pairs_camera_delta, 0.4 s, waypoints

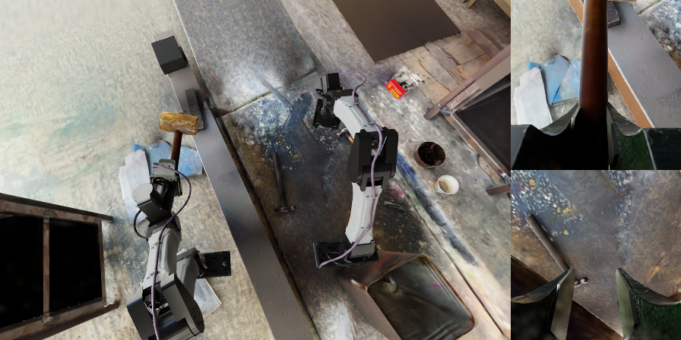R 276 -175 975, 16 1 99, 96 21 -16, 44. L -285 14 838, -4 -75 66, 99 5 13, 24. Camera 1271, -1 -31 -95

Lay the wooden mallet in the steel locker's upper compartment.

R: position x=+31 y=-5 z=+53 rotation rx=+1.0 ry=-4.8 rz=-8.5 grip=-1 | L: position x=-49 y=+37 z=-20 rotation rx=-2.1 ry=-3.8 rz=-16.1 grip=-24
